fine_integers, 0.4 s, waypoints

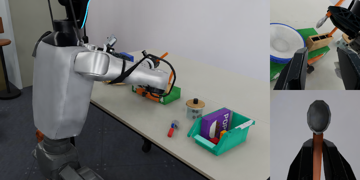R 388 -8 162, 94 34 -7, -19 66 73, 9. L 314 88 160, 69 -69 -22, -54 -69 47, 33. Camera -430 -789 526, 61 68 -40, 75 -67 0
38805,-771,16210,4038,16674,8863,934,31440,8751,15983,19794,-2779,12767,3273

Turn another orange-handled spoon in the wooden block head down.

38154,-1122,15408,662,15706,2017,0,31424,8740,15997,19782,-2782,12759,3260
